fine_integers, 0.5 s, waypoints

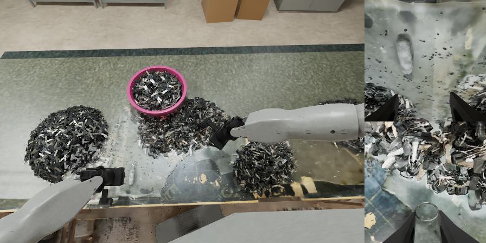R 411 -211 97, 17 24 -95, 50 -86 -13, 25. L 417 241 101, 21 -13 -97, 36 93 -5, 57. Base. Head -20 63. Camera 179 33 897, 43 -16 -89, -35 -94 0
41079,-21122,9688,-28339,-7367,-3445,2533,41664,24074,10134,5168,28539,-1388,5679,0,0,0,-3551,11030

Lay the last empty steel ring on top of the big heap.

52769,-20508,9238,-29936,-6320,-2881,807,41668,24078,10138,5163,28544,-1381,5740,-3,-3,1,-3542,11040
